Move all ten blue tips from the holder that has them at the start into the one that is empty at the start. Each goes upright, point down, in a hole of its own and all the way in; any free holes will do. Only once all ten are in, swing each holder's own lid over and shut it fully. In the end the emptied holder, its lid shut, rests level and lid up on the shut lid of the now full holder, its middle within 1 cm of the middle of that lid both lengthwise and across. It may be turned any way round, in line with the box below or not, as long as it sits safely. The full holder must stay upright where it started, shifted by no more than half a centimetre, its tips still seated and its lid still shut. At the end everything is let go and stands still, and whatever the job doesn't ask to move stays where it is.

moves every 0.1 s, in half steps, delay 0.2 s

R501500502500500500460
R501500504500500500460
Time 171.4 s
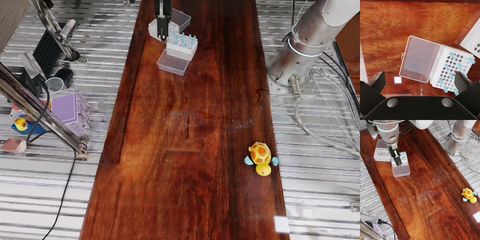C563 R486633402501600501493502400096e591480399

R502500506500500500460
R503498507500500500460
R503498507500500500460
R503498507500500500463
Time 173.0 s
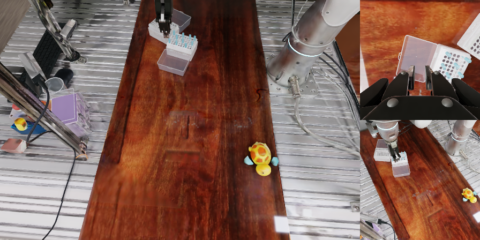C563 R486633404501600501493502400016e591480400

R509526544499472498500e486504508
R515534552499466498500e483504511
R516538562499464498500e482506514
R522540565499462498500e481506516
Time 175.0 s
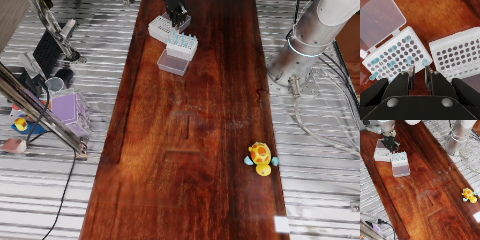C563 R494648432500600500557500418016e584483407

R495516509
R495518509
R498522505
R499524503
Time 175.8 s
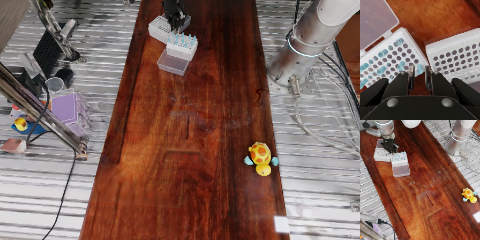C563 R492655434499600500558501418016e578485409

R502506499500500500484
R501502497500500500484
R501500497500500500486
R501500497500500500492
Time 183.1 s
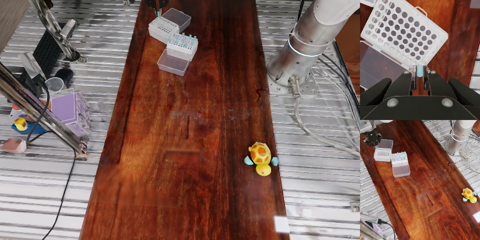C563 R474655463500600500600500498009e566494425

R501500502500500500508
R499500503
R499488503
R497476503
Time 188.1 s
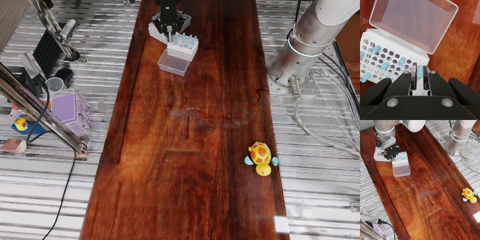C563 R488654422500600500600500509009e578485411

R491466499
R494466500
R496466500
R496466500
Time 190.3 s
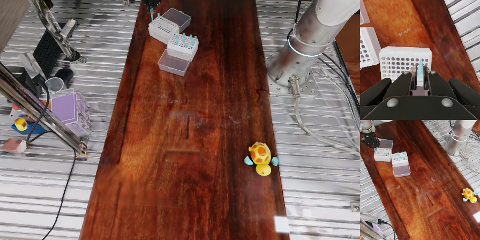C563 R467641451500600500581500441009e569490416

R496502500
hold
hold
hold
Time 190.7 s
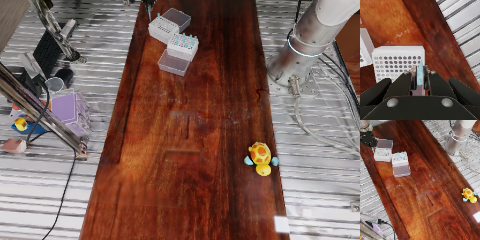C563 R466641452500600500580500440009e567491416

R504506499
R506508498
R507510497
R507512497
R506512498
R504514499
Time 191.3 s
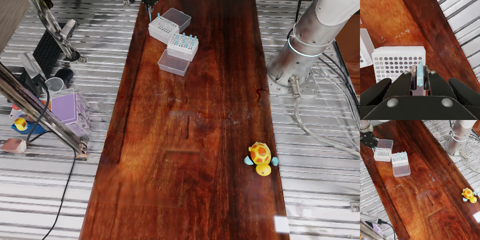C563 R467642451500600500580500440009e567491416

R504518499
R504520500
R504522500
R504524500
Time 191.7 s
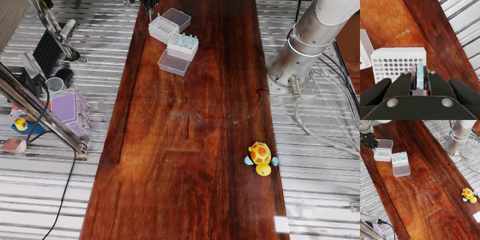C563 R467645451500600500580500440009e566492417

R503526501
R503526501
R503526501
R503526501
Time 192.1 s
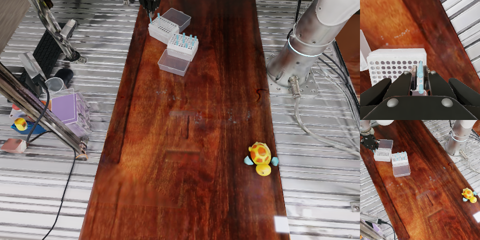C563 R467649451500600500580500440009e564493417

R503518501
R503518501
R501518502
R503516501
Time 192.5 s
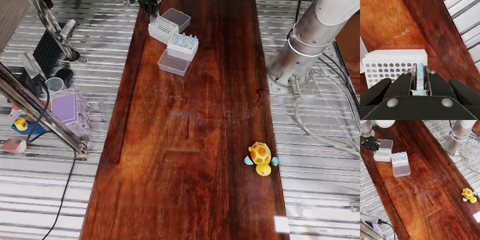C563 R466652451500600500580500440009e562494418

R504514500
R501512502
R501510502500498500514
R503506501500498500507
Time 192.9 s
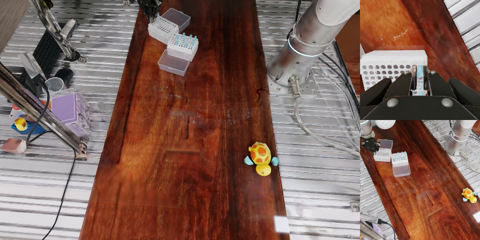C563 R466655451500600500580500440009e561495418

R501502502500500500507
hold
R499490503
R498478501
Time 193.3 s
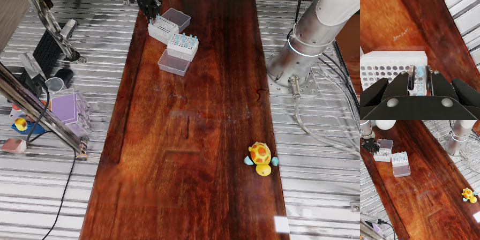C563 R466655451500600500580500440016e561495418

R498470501
R496466501
R499478503
R499490503
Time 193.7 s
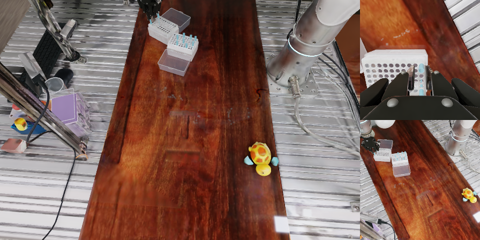C563 R467652451500600500580500440016e562494418

hold
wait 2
R512498487500494500500e511492496
R540496456500478500500e535478486
R581496418498460501500e567460473
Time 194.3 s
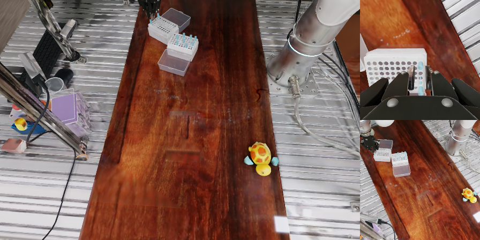C563 R467650451500600500581500441016e566492417

R620500391499448498500e591452464
R642508391501448497500e598454461
R638514410500452496500e589462464
R607514444500468496500e561476475
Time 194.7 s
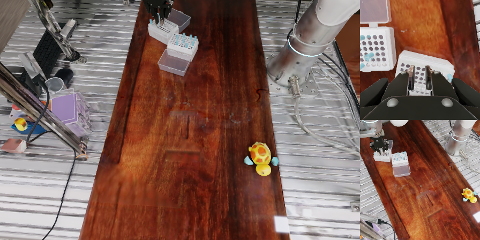C563 R483648434498600500596502471016e577486412

R556510478501490497500e530490488
R519504494
R504502500
hold
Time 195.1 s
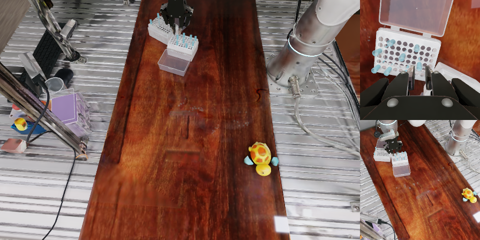C563 R496650427500600500599500484016e586482409

hold
R502506499
R504512500
R506522500
R506528500
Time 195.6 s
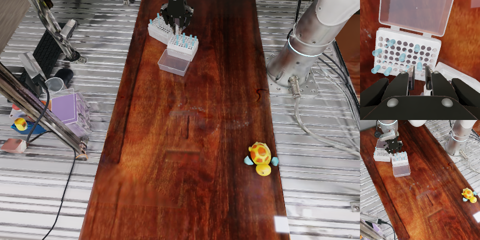C563 R496650427499600500599501484016e585483409

R506528500
R504526500
R504518499
R502514499
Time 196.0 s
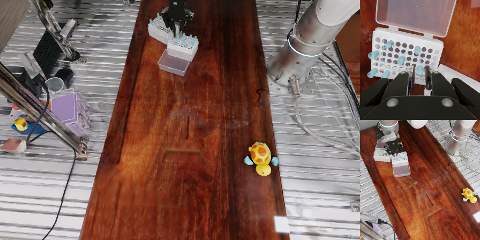C563 R496654427499600500599501484016e583483410

R500508500499498498484
R500504500499498498484
R498500501500500500486
R498500501500500500491
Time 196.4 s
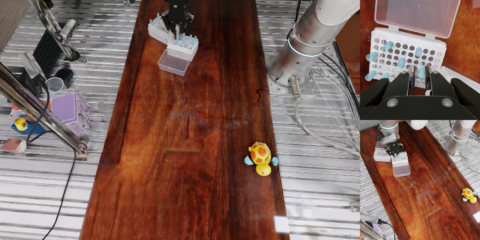C563 R496656427500600500599500485009e581484410

R496498500500500500491
R496496500500500500491
R496490500
R496484500
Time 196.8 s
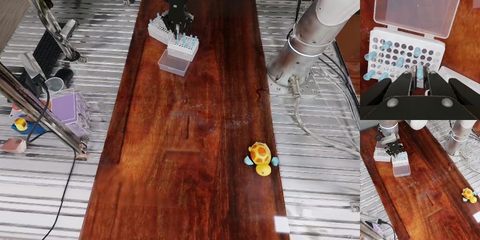C563 R496656427500600500599500484009e581484410

R494476500
R492472501
R492468501
R492466501
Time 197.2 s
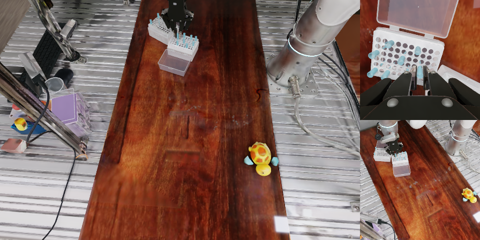C563 R496653427500600500599500484009e584483409

R492466501
R492466501
R494466500
R494466500
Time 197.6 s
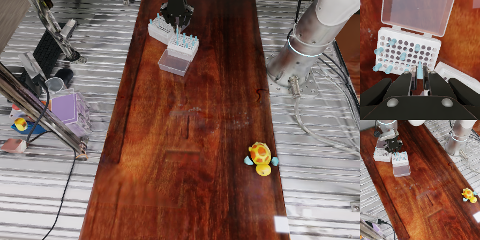C563 R496647427500600500599499484009e588482408

R496472501
R498478501
R500488500
R499494498
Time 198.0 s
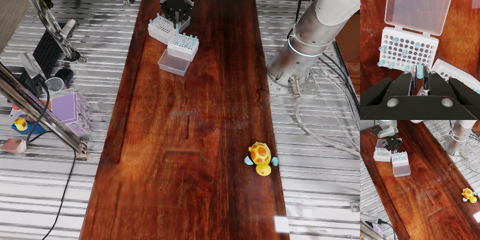C563 R496643427500600500599500484009e591481407

hold
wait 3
R484498513500510500491e487504505
R445496546498532501491e455512518
R405496590498554501491e419526535
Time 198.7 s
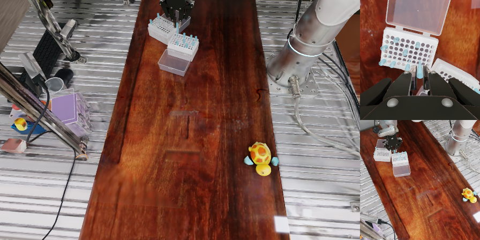C563 R495641427500600500598500482009e589482408

R382496625501564502491e399538545
R387498632503560501491e405540542
R418498602503542501491e430532530
R457496554501516504491e467516513
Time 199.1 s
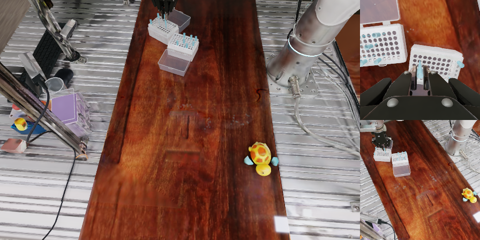C563 R479642446501600499583499444009e578486412

R483496516
R496500501
hold
hold
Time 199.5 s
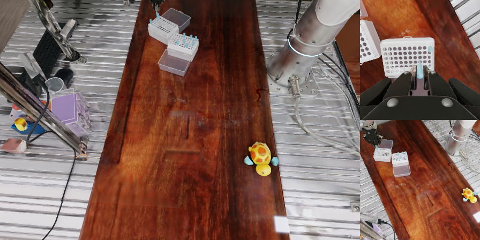C563 R473641452499600500579500438009e572488415

hold
R500508500
R504514499501500497491
R506518498
R506520498
R504518500
